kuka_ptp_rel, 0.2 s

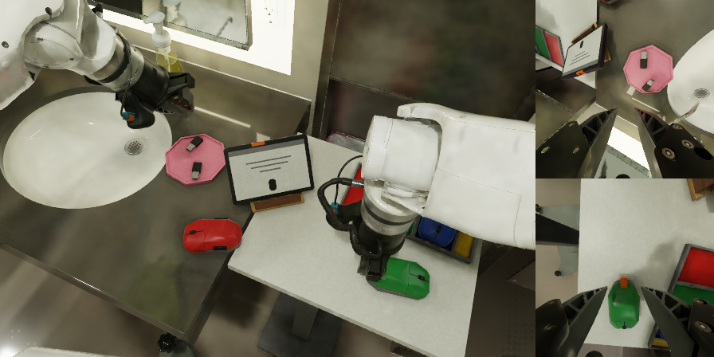R joints 48 -56 -58 -109 63 42 48, 382 -185 69, 1 -4 -100, 99 -10 1, 44. L joints -21 -41 17 -79 16 -50 -47, 589 180 164, 39 -31 -87, -3 94 -35, 28. Camera 85 -56 705, 56 8 -83, 15 -99 0

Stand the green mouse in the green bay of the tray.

R: PTP_REL {A1 1.24, A2 -2.39, A3 -2.66, A4 0.21, A5 -0.34, A6 -0.19, A7 0.69}
R: GRIP(59.4)
L: PTP_REL {A1 0.37, A2 -4.93, A3 1.44, A4 7.12, A5 5.83, A6 -7.77, A7 2.82}
L: GRIP(28.1)
